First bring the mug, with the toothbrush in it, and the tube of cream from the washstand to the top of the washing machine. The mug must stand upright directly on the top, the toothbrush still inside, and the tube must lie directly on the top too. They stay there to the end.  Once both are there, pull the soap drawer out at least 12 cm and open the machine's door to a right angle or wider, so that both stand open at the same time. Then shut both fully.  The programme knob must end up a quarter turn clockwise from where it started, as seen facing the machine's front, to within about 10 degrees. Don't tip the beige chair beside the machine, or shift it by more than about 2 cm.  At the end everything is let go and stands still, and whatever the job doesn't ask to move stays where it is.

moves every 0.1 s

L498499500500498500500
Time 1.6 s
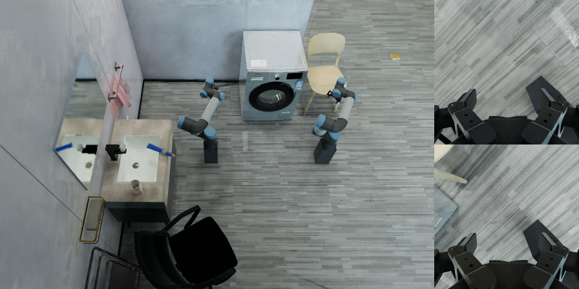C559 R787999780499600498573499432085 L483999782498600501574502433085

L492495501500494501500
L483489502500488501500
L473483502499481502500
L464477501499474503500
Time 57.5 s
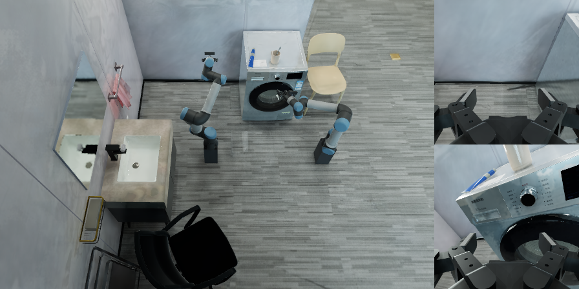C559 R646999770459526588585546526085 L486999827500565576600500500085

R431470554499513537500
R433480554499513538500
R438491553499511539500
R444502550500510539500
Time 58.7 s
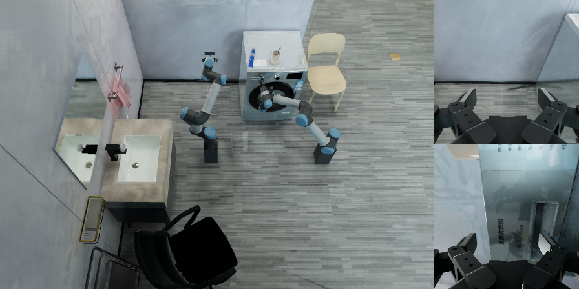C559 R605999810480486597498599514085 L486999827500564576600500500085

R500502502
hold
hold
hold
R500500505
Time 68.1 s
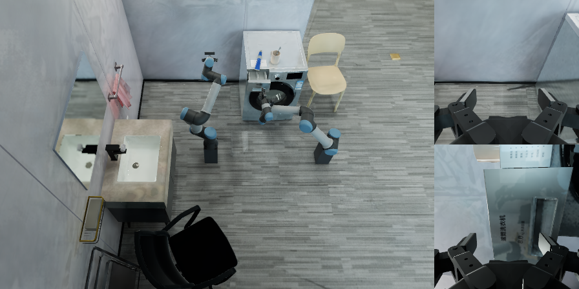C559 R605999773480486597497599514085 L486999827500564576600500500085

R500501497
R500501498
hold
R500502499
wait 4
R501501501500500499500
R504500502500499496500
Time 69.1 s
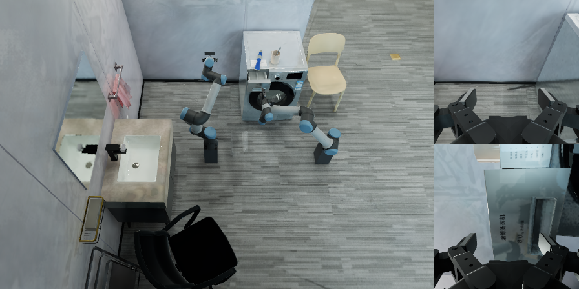C559 R605999773480486597498599514085 L486999827500564576600500500085

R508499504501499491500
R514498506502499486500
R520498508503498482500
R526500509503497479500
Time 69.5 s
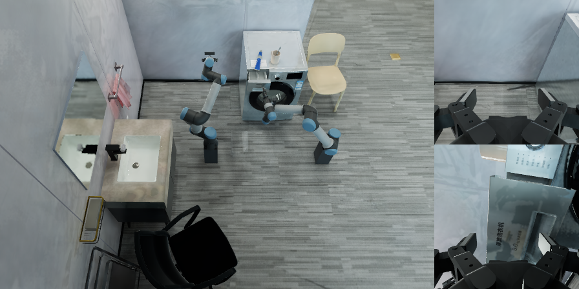C559 R610999774476488596516598516085 L486999827500564576600500500085

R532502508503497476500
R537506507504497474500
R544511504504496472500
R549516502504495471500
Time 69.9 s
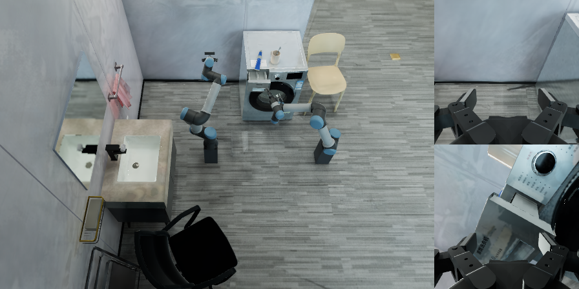C559 R624999776468494595546586520085 L486999827500564576600500500085

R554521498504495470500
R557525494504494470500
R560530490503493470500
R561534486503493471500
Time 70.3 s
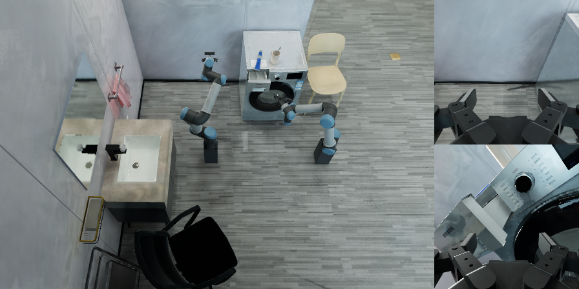C559 R644999772461505592573562528085 L486999827500564576600500500085

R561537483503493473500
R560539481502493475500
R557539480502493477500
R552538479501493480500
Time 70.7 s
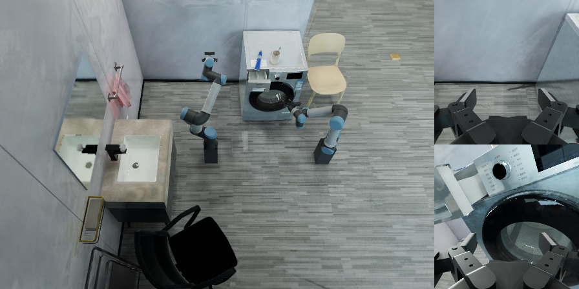C559 R665999765456517588586536536085 L486999827500564576600500500085

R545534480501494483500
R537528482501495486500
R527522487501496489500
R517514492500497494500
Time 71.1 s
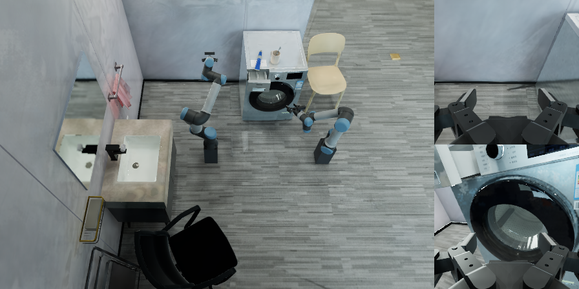C559 R678999758454524586588521542085 L486999827500564576600500500085

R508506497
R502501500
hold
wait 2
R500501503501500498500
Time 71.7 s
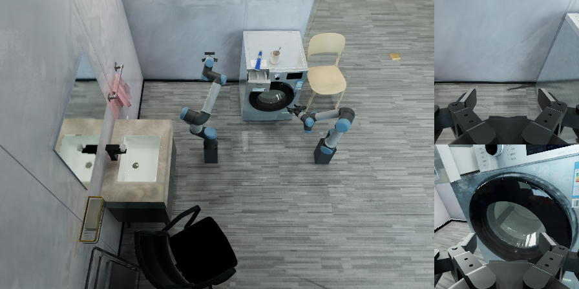C559 R679999758453524585588520542085 L486999827500564576600500500085

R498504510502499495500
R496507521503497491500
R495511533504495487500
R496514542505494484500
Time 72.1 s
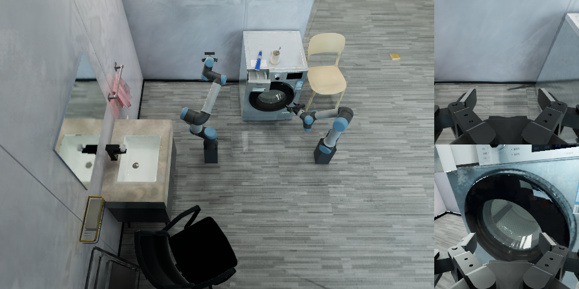C559 R678999766453527584588508547085 L486999827500564576600500500085

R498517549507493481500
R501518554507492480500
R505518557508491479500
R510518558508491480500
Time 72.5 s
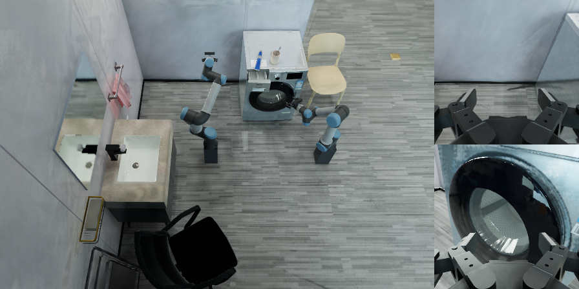C559 R680999785452533582582482555085 L486999827500564576600500500085

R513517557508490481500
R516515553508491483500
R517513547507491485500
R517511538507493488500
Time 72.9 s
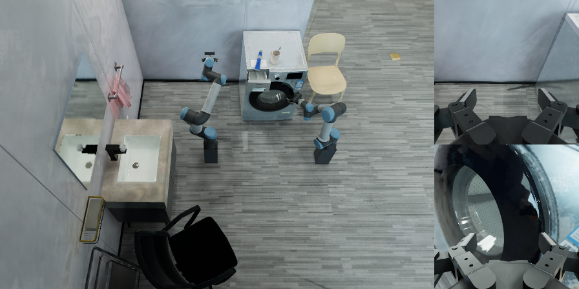C559 R686999803451536579569460561085 L486999827500564576600500500085

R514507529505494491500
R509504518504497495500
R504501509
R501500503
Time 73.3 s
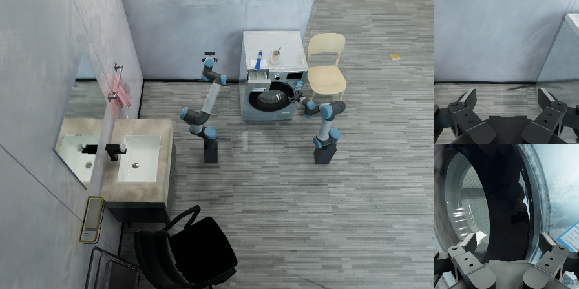C559 R689999808450536579563454562085 L486999827500564576600500500085

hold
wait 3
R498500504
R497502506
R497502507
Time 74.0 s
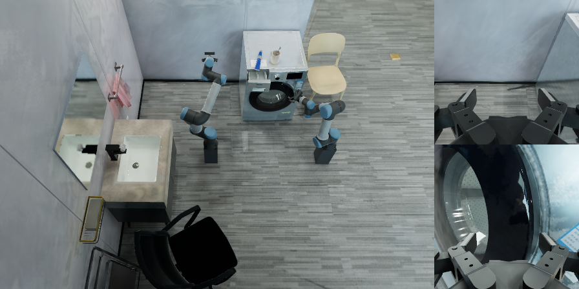C559 R689999810450536579563454562085 L486999827500564576600500500085

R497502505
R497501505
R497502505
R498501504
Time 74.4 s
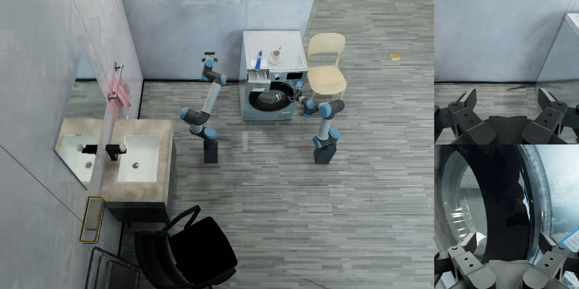C559 R688999812450536579563454562085 L486999827500564576600500500085

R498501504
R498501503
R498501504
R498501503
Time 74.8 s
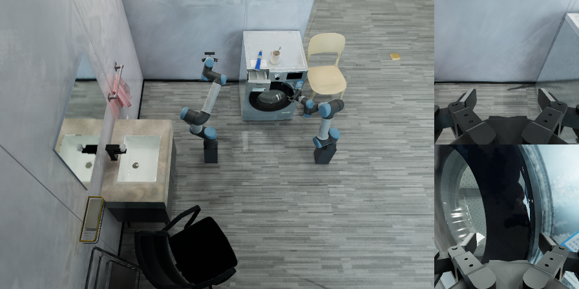C559 R688999813450536579563454562085 L486999827500564576600500500085

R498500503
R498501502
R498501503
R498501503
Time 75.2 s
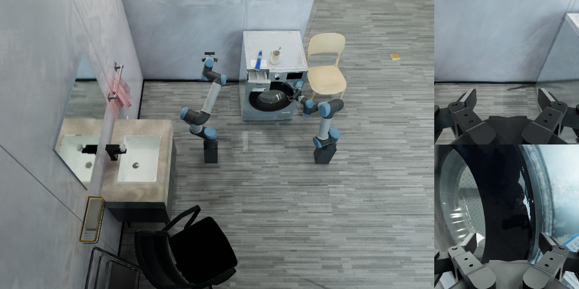C559 R687999814450536579563454562085 L486999827500564576600500500085

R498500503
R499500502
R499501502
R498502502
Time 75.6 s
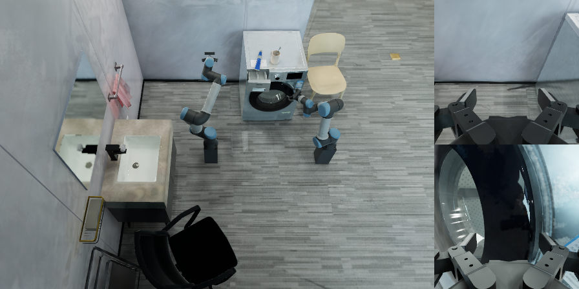C559 R687999815450536579563454562085 L486999827500564576600500500085

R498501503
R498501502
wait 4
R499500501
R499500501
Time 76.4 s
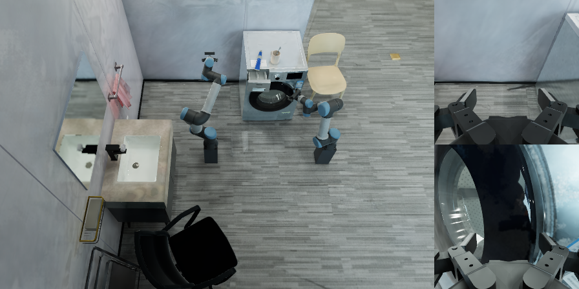C559 R686999815450536579563454562085 L486999827500564576600500500085

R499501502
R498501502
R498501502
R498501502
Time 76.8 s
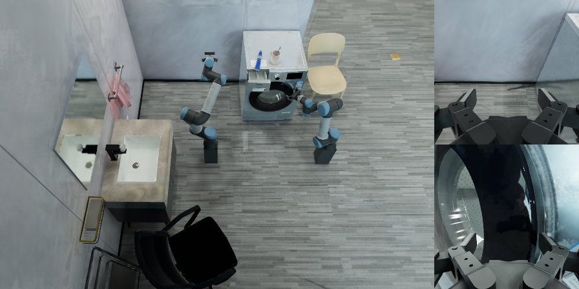C559 R686999816450536579564454562085 L486999827500564576600500500085

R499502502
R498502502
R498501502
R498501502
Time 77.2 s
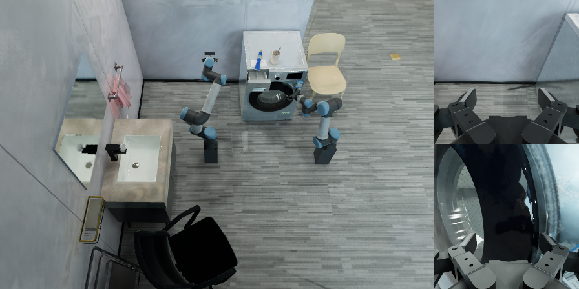C559 R685999817450536579563454562085 L486999827500564576600500500085

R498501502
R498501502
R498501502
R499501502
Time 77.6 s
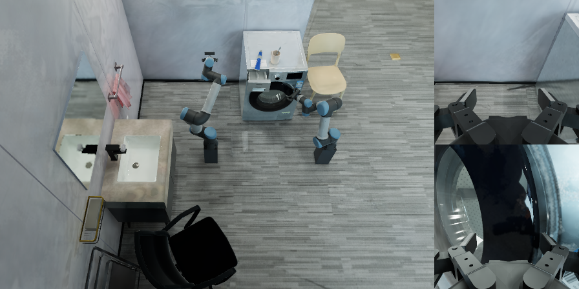C559 R685999817450536579564454562085 L486999827500564576600500500085

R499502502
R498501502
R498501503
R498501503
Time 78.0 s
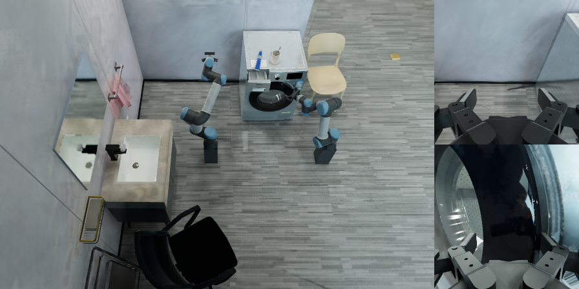C559 R684999818450536579564454562085 L486999827500564576600500500085

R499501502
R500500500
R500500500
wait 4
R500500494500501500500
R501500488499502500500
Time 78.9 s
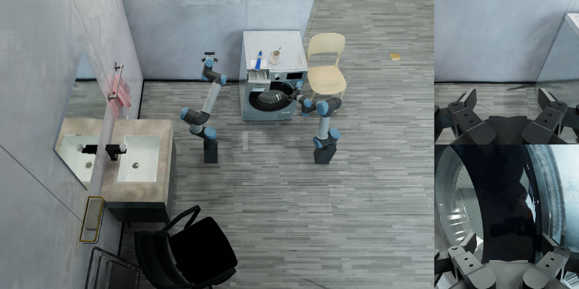C559 R684999817450536579564454561085 L486999827500564576600500500085

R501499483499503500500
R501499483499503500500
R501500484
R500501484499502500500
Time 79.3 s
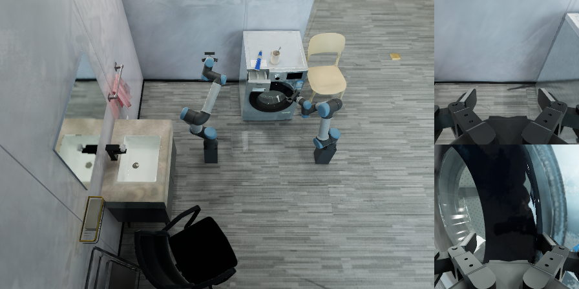C559 R684999812453537580566454560085 L486999827500564576600500500085

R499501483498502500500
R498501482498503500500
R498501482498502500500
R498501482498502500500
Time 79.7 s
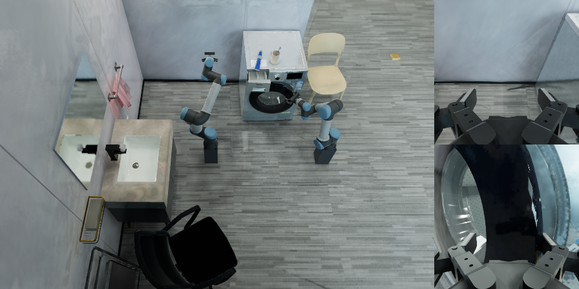C559 R683999806455538581568456558085 L486999827500564576600500500085

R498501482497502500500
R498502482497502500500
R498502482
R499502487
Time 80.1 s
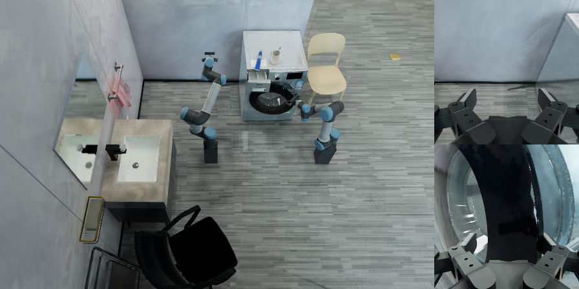C559 R682999801457540581569457558085 L486999827500564576600500500085

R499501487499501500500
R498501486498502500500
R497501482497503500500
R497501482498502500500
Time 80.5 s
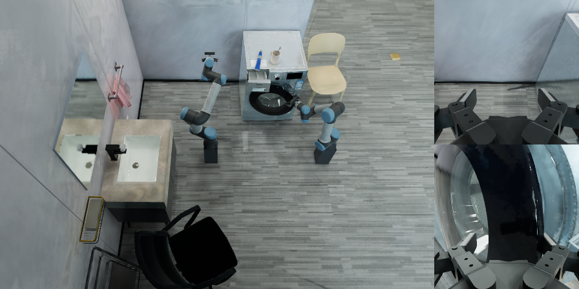C559 R681999796459542581571459557085 L486999827500564576600500500085

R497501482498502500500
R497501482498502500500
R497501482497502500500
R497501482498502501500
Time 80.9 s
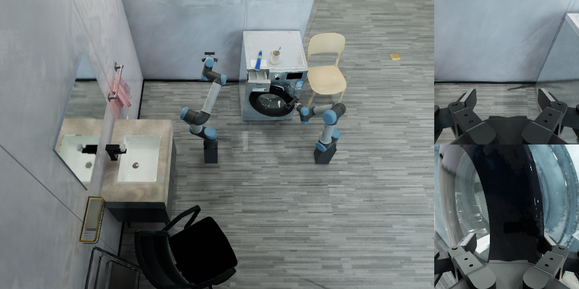C559 R680999790461544581573460556085 L486999827500564576600500500085

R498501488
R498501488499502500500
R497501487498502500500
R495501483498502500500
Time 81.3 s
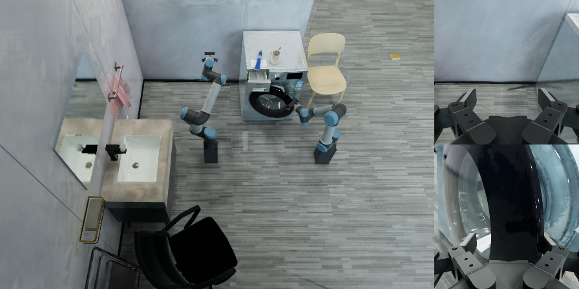C559 R678999785463545581574462555085 L486999827500564576600500500085

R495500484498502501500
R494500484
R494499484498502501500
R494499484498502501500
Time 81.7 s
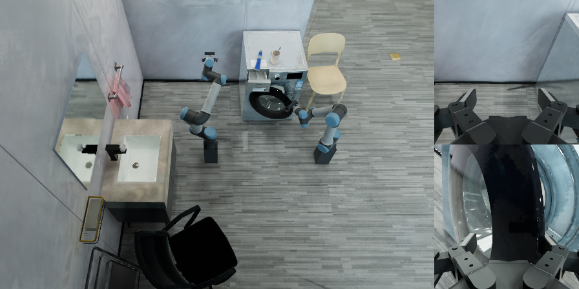C559 R676999780464546581576464554085 L486999827500564576600500500085

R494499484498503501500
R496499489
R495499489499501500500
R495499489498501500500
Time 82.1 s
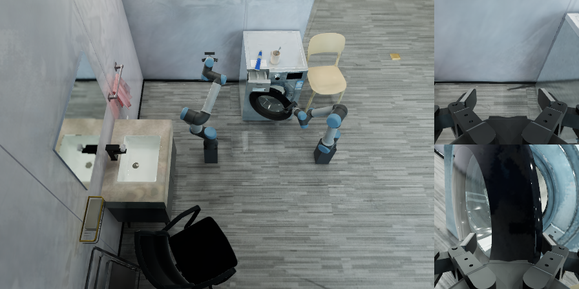C559 R675999775466548581577465553085 L486999827500564576600500500085

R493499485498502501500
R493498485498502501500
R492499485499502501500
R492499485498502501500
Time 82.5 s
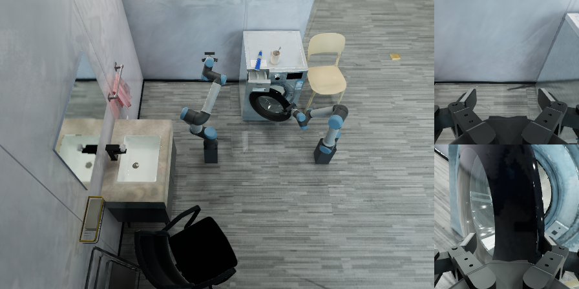C559 R672999770467549581579467552085 L486999827500564576600500500085

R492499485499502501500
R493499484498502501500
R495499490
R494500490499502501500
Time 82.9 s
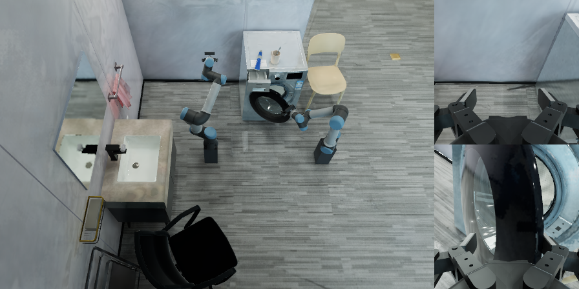C559 R670999766469550581581469550085 L486999827500564576600500500085

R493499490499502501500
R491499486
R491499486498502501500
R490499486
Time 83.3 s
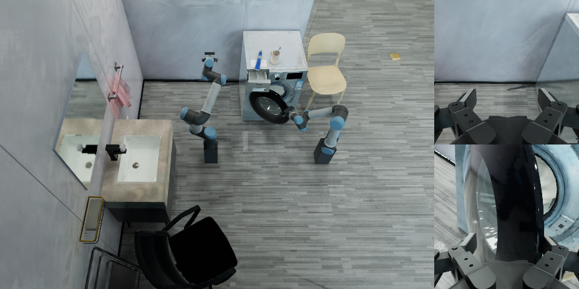C559 R667999761470551581582471549085 L486999827500564576600500500085

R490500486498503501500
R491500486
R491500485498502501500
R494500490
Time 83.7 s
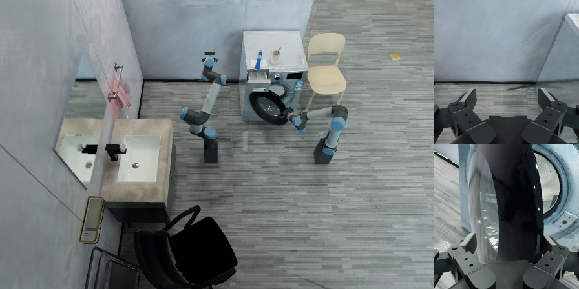C559 R663999756471552580584473547085 L486999827500564576600500500085

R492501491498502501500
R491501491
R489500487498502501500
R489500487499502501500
